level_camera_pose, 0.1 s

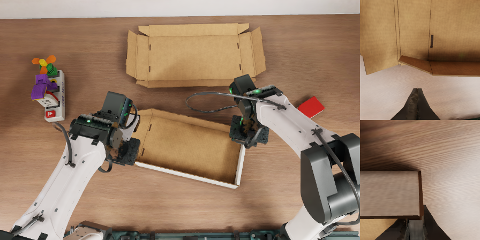R 182 847 250, 3 100 -9, 97 -5 -23, 9. L -160 772 192, 2 100 7, 97 -1 -24, 0. Camera 886, -1 94 35, 100 1 0
R545712312503600491597495477009 L460693298502600507597499476000

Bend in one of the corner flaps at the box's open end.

R545712312503600491597495477000 L459693298502600506597499476000
